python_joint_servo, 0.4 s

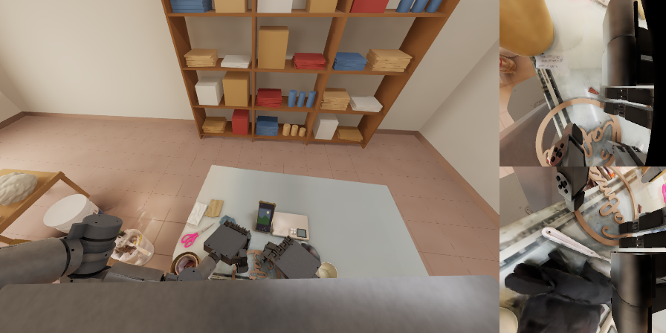R joints 105 -81 -16 30 -111 -68 -9, 181 -108 21, -9 16 -98, -99 3 10, 91, tips -105 -29 156, -156 -123 150, -136 -146 145, -51 -80 42, -34 -101 42. L joints -124 -102 20 64 35 -61 73, 231 48 47, -37 1 -93, 91 22 -36, 67, tips -108 46 148, -133 115 147, -113 137 144, -47 84 41, -28 104 40. Torso joints 61. Base. Camera 35 -1 840, 68 0 -74, -1 -100 -1
right.servo_j([1.827, -1.420, -0.285, 0.528, -1.936, -1.188, -0.156])
right.gripper.move(0.091)
right.move_thumb(-0.105, -0.029, 0.156)
right.move_index(-0.156, -0.123, 0.150)
right.move_middle(-0.136, -0.146, 0.145)
right.move_ring(-0.051, -0.080, 0.042)
right.move_little(-0.034, -0.101, 0.042)
left.servo_j([-2.156, -1.776, 0.349, 1.111, 0.606, -1.063, 1.274])
left.gripper.move(0.067)
left.move_thumb(-0.108, 0.046, 0.148)
left.move_index(-0.133, 0.115, 0.147)
left.move_middle(-0.113, 0.137, 0.144)
left.move_ring(-0.047, 0.084, 0.041)
left.move_little(-0.028, 0.104, 0.040)
torso.move(0.061)
base.move(0.000, 0.000, 0.000)

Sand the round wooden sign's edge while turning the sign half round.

right.gripper.move(0.089)
right.move_thumb(-0.105, -0.028, 0.156)
right.move_index(-0.156, -0.123, 0.151)
right.move_little(-0.035, -0.101, 0.042)
left.servo_j([-2.127, -1.764, 0.299, 1.104, 0.644, -1.038, 1.301])
left.gripper.move(0.065)
left.move_thumb(-0.107, 0.046, 0.148)
left.move_index(-0.132, 0.115, 0.147)
left.move_middle(-0.113, 0.138, 0.143)
left.move_ring(-0.047, 0.084, 0.040)
left.move_little(-0.029, 0.104, 0.040)
